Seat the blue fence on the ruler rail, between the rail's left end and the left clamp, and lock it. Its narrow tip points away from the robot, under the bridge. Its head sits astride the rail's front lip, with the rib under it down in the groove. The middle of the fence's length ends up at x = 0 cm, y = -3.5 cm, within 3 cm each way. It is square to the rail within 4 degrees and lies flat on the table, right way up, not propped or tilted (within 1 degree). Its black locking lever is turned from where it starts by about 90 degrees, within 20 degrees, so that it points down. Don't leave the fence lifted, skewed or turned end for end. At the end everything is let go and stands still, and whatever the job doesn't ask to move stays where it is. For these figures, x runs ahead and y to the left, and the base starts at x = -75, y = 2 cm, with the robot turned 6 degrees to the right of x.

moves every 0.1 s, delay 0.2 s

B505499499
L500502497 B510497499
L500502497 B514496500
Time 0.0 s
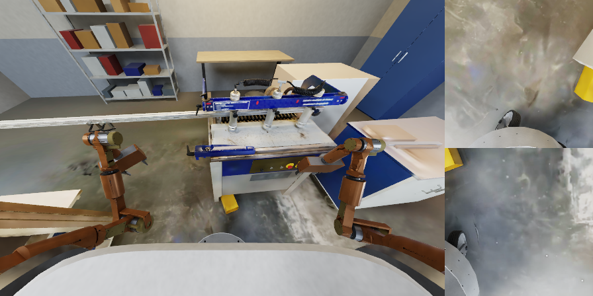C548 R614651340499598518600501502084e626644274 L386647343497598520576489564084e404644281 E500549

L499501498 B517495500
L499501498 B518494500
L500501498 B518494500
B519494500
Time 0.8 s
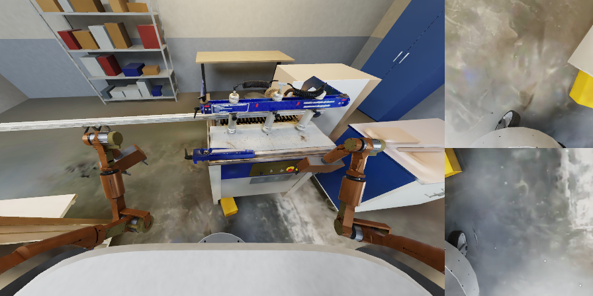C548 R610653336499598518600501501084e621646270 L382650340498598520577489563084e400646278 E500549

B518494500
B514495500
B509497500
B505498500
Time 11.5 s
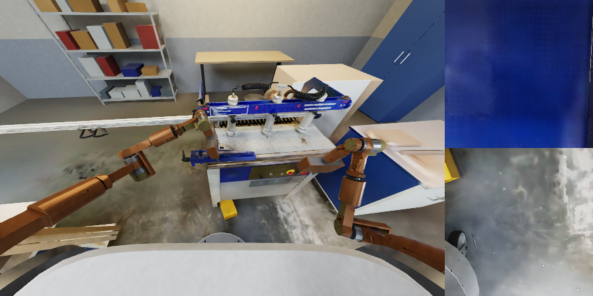C549 R608649336499598518600501501084e618642270 L489646365525597501507499400078e399602328 E500549

hold
L497499497501493499490
L495500494501485499490
L494501492500483500490
L493500492500483500490
L493500493500483500490
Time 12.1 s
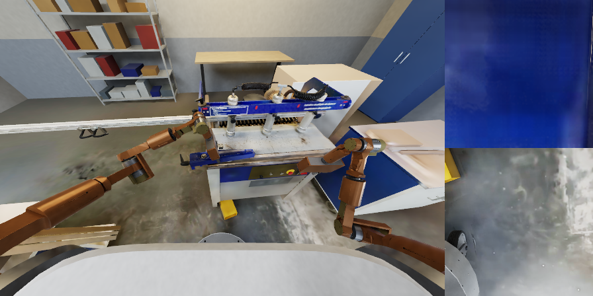C549 R608649336499598518600501501084e618642270 L487646363524597506526499403078e397605326 E500549

L493500493500483500490
L493500493500483500490
L493500493500483500490
L493500494500483500490
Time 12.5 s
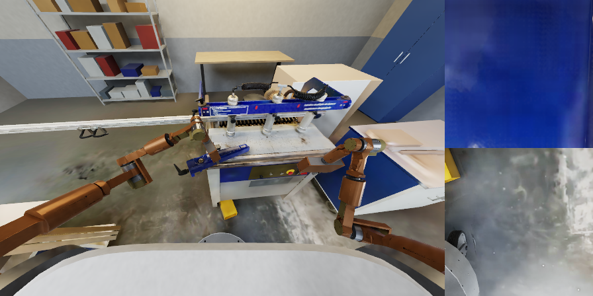C549 R608649336499598518600501501084e618642270 L483646360521597512551500414078e396609323 E500549

L493500494500483500490
L493500495500483499490
L494500496500483499490
L494500497500482500490
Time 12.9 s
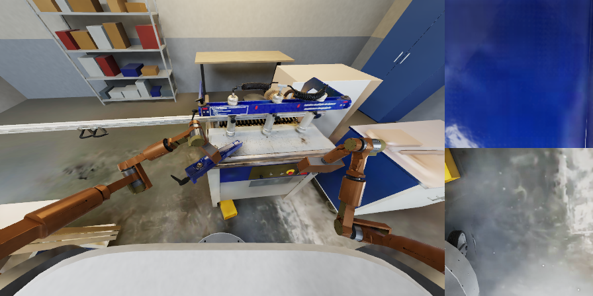C549 R608649336499598518600501501084e618642270 L480646358518597518572500431078e397613320 E500549

L495499498500482500490
L497499499500483500490
L497500501500483500490e505499501
L498500503500483500490e505496503
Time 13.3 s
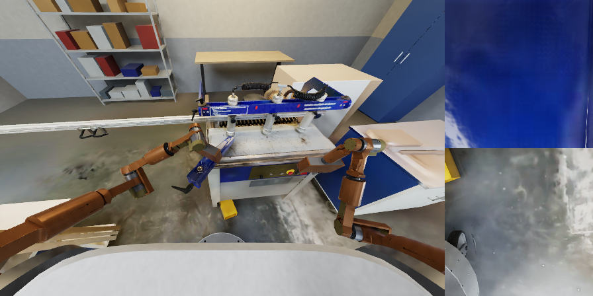C549 R608649336499598518600501501084e618642270 L478645357512597522588500453078e399615317 E500549

L500499505500483500490
L502499509500483500490
L505499510500484500490
L505499511500486500490
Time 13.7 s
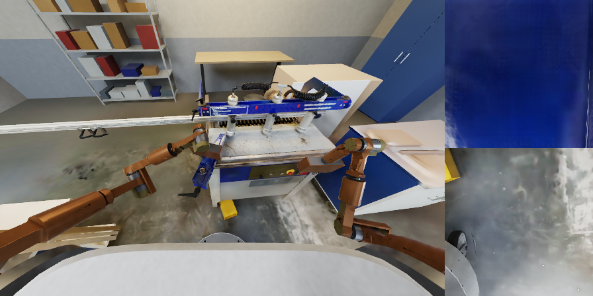C549 R608649336499598518600501501084e618642270 L478646359505597524598500478078e403614317 E500549

L507499511500488500490e508488509
L507499511500491500490e505486511
L506498512501493500490
L507498512501494500490
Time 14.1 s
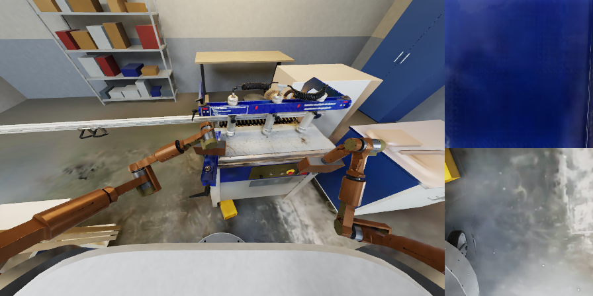C549 R608649336499598518600501501084e618642270 L480645364501597525600500497078e409611319 E500549

L507499512500495500490
L507499512500496500490e504485511
L507499512500496500490e501484512
L505498513
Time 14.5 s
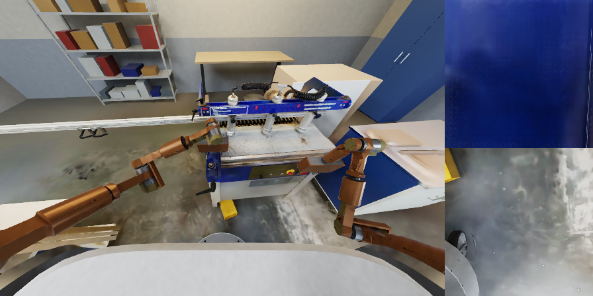C549 R608649336499598518600501501084e618642270 L483645368499597525600500505078e412607322 E500549

L505498513501498500490
L504499513
L504499513e501486509
L503499514e499485510
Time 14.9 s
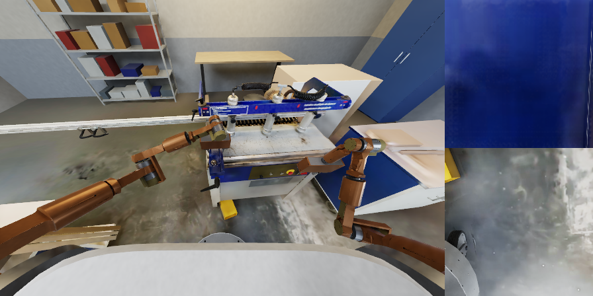C549 R608649336499598518600501501084e618642270 L485645374498597525600500509078e413602325 E500549

L500498515
L499500514
L499503513
L499502509
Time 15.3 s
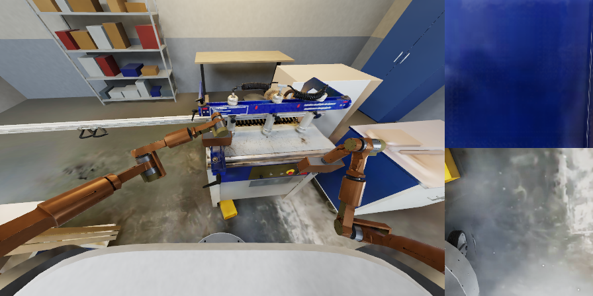C549 R608649336499598518600501501084e618642270 L486645379498597525600500508078e414598327 E500549

L499503506e496492506
L500507507e496492506
L499507506
L499507504
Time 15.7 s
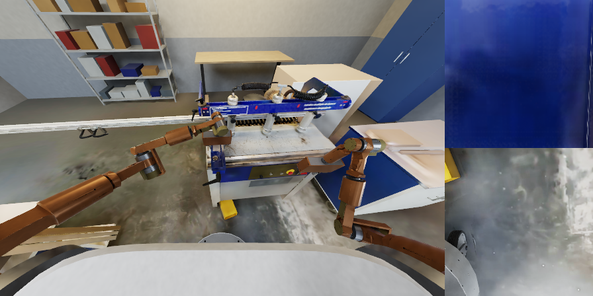C549 R608649336499598518600501501084e618642270 L486648383498597525600500508078e414596329 E500549

L500508503
L500508503
L500507503
L499506503e497495503
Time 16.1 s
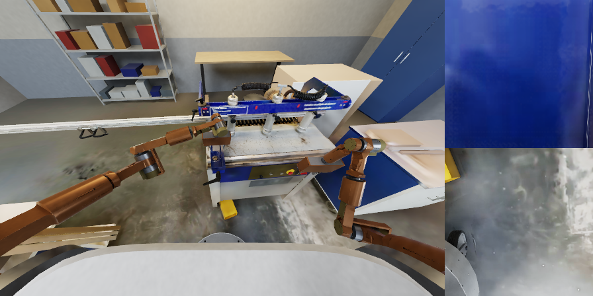C549 R608649336499598518600501501084e618642270 L485651385498597525600500509078e413595329 E500549

L499505502e496494504
L500504501
L500503500
hold
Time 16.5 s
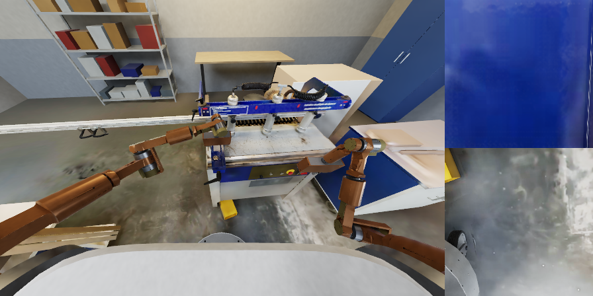C549 R608649336499598518600501501084e618642270 L487651386499597526600498508077e413594330 E500549

L499501500500499500514
L499501500500499500507
hold
hold
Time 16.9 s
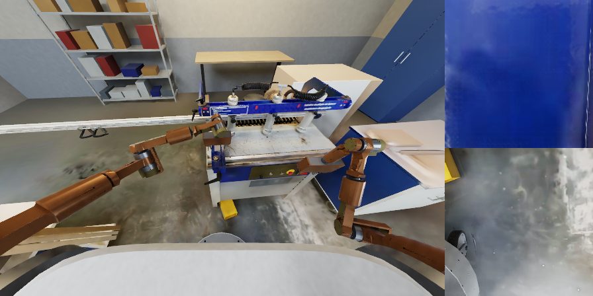C549 R608649336499598518600501501084e618642270 L487652386499597526600498509087e413594330 E500549

hold
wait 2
L500494498
L500488497
L500487497
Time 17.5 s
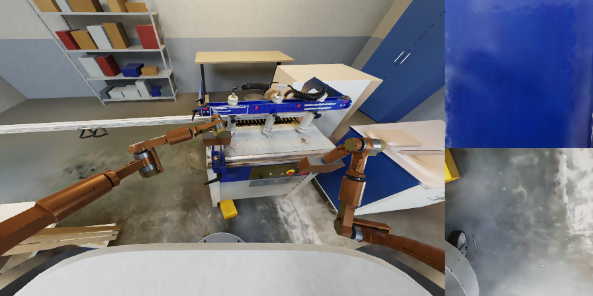C549 R608649336499598518600501501084e618642270 L487652385499597526600499509085e413594330 E500549

L500486497
L500486497e497489507
L501487496e497488507
L501486497
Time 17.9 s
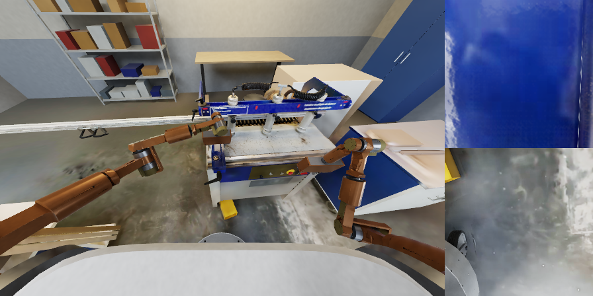C549 R608649336499598518600501501084e618642270 L486646384499597526600498509085e412592331 E500549

L500487495
L500492497
L501492497
L500488495
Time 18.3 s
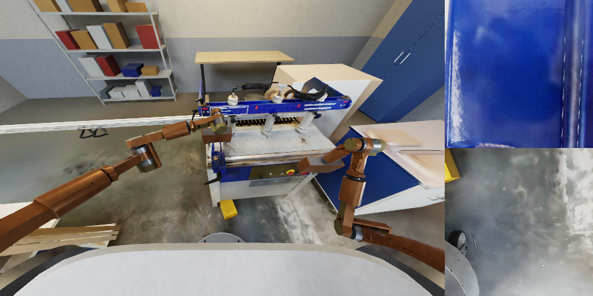C549 R608649336499598518600501501084e618642270 L487641382498596527600499509085e411589333 E500549

L501492497
L501492497
L500489495e497491505
L500492497e497491505
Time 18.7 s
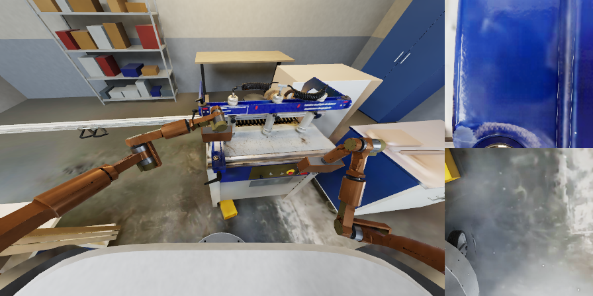C549 R608649336499598518600501501084e618642270 L487638381498596527600499509085e411588334 E500549

L499497501
hold
hold
hold
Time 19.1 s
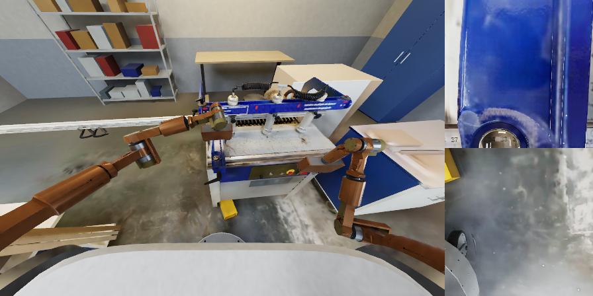C549 R608649336499598518600501501084e618642270 L487635380499596527600499509085e410586334 E500549

L500500497e499500500
L499501488501501501500e497503499
L497502478503503502500e493508498
L495504468504504502500e490511497
L492506460505503502500e488513496
L490506454506504502500e487515494
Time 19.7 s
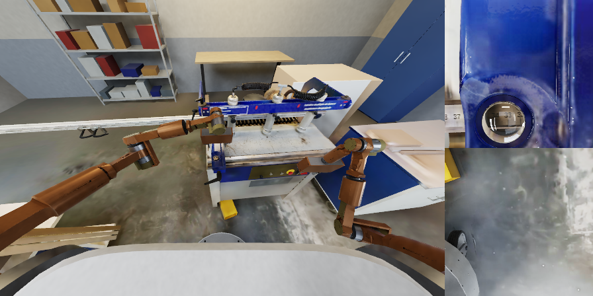C549 R608649336499598518600501501084e618642270 L486636371498595530600500506085e408589334 E500549

L487506450505505502500e486515494
L485505447504505500500e485516493
L483504450505505499500e485515493
L482503453504504499500e486514493
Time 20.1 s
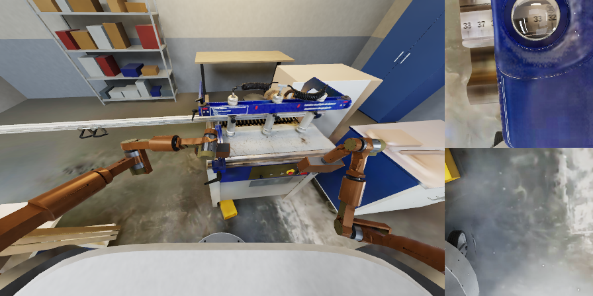C549 R608649336499598518600501501084e618642270 L481638349499593537600501500085e402595331 E500549

L484502459502504498500e489511494
L487500470501503498500e491508495
L492500483e495505497
L497501494e499502499
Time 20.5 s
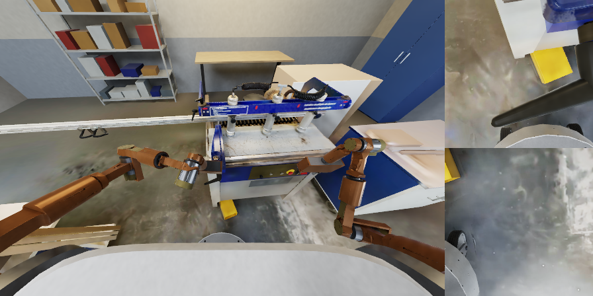C549 R608649336499598518600501501084e618642270 L474639332503591541600499495085e397599329 E500549

hold
hold
hold
hold
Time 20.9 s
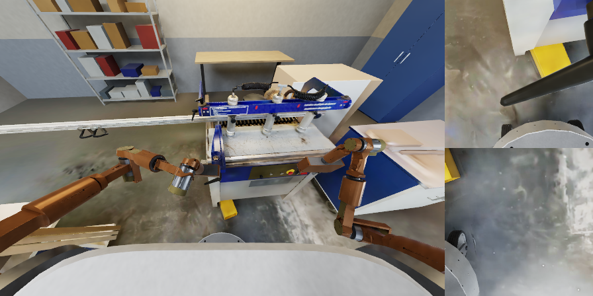C549 R608649336499598518600501501084e618642270 L473639331503591541600499495085e397601328 E500549

L500505501506501500460
L501511502511501500460
L501514501512500499460
L501513501512500499460
L500513501511500500468e501515489
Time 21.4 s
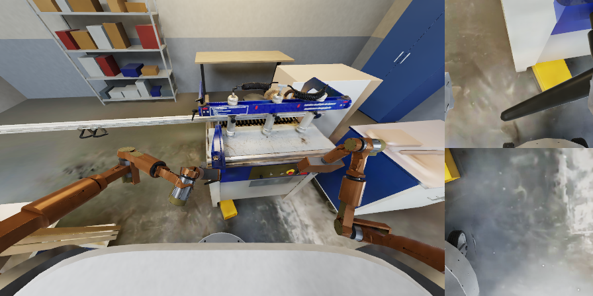C549 R608649336499598518600501501084e618642270 L473643331503585553600499494033e397603327 E500549

L500513501511500499485e500516488
L500509500506500500500
L501508501507500500500
L501512501510500499500
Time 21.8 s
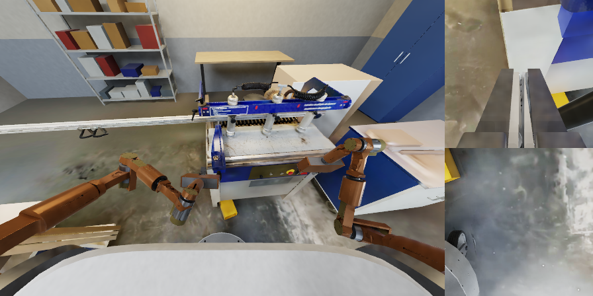C549 R608649336499598518600501501084e618642270 L472649331503577564600501494000e397607323 E500549

L500513501511501500500e500513489
L500513500511501500500e500515488
L500513500510500499500
L500514500509500499500
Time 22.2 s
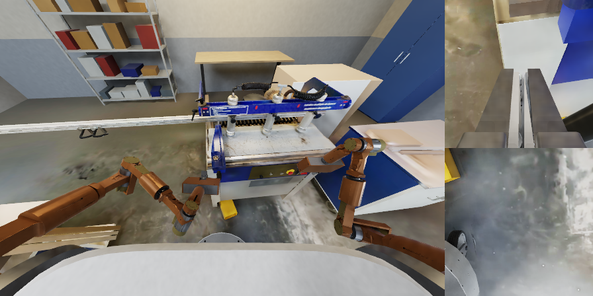C549 R608649336499598518600501501084e618642270 L473653333505565576600500493000e397611320 E500549

L500514500507500500500
L500513500505500500500
L501513499
L501514499502500500500
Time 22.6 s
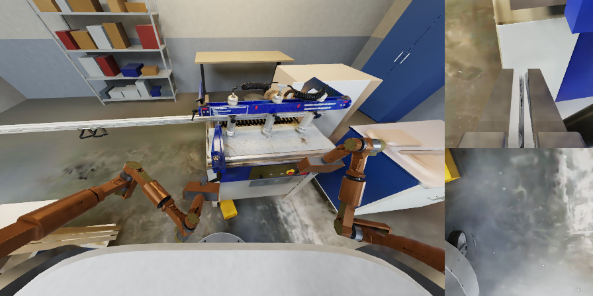C549 R608649336499598518600501501084e618642270 L473659333505556583600499494000e398614317 E500549

L502514500e499509491
L503513500502500500500e500509491
L504512499
L506512500502500500500
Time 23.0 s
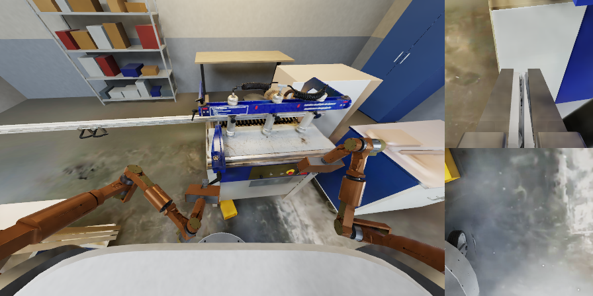C549 R608649336499598518600501501084e618642270 L474664333505553585600499494000e398617315 E500549

L507512500
L508511499501500500500
L509509500502500500500
L510509500
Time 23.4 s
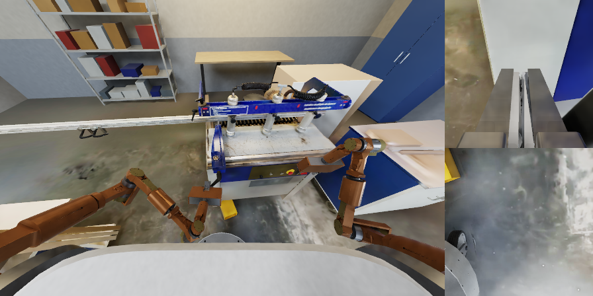C549 R608649336499598518600501501084e618642270 L477669333505551586600499494000e401619312 E500549

L511509500502500500500
L512508500
L513506500501501500500
L513505500502501500500
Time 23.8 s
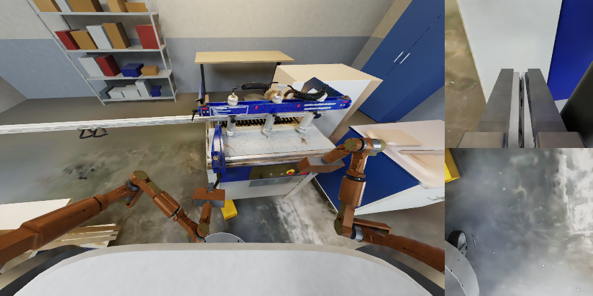C549 R608649336499598518600501501084e618642270 L481673333505549587600500494000e405620310 E500549

L513504500
L513504500
L508502500501500500500
L502500500
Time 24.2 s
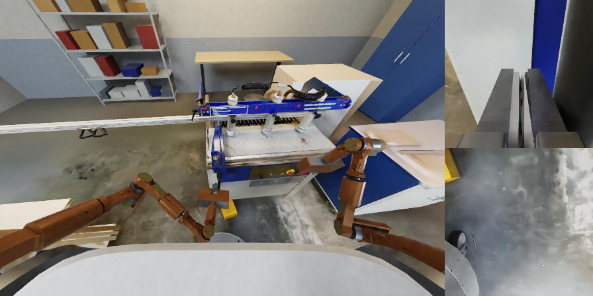C549 R608649336499598518600501501084e618642270 L487675333506547588600500493000e410621308 E500549

hold
L496497497
L492494495498500500500
L491492495497500500500
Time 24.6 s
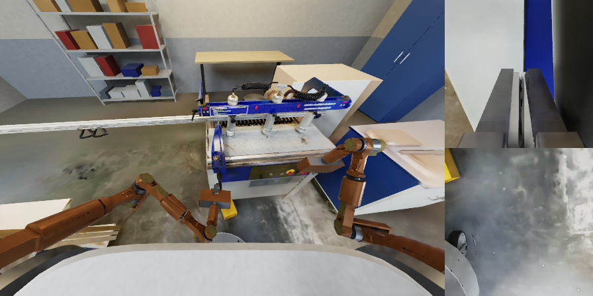C549 R608649336499598518600501501084e618642270 L487675333506547588600500493000e410621308 E500549

L492490495496500500500
L494489495495500500500
L495488495495500501500
L495488496496500501500
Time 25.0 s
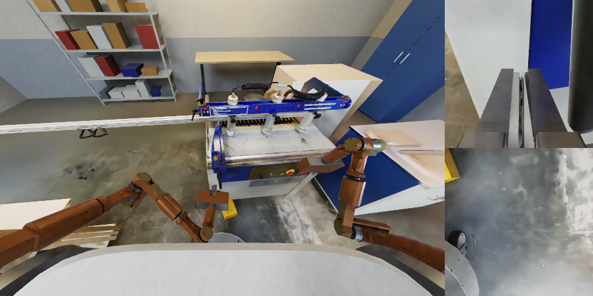C549 R608649336499598518600501501084e618642270 L484672329507552585600499493000e408621309 E500549

L496489496496500500500
L498494498
L499498500
hold
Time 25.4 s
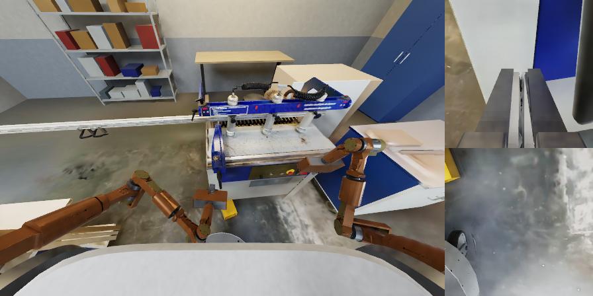C549 R608649336499598518600501501084e618642270 L483667327507557582600499493000e406620311 E500549

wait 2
L497496498498500500516
L493492496496500501516
L492491495495500501534
L492491495495500500529
